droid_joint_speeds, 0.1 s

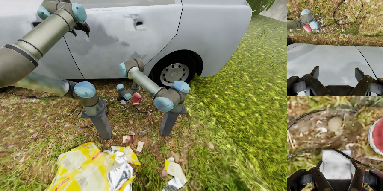R joints 128 -4 82 -173 -94 -136, 415 159 54, 10 0 -99, -10 -100 -1, 68. L joints 71 -126 113 -103 -82 -16, 377 376 900, 45 0 -89, 0 100 0, 88. Camera -562 -7 1248, 67 -7 -74, -7 -100 3

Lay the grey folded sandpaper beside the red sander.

[-0.01, 0.01, -0.02, 0.04, -0.02, 0.00, 0.34, 0.00, 0.00, 0.00, 0.00, 0.00, 0.00, 0.00]
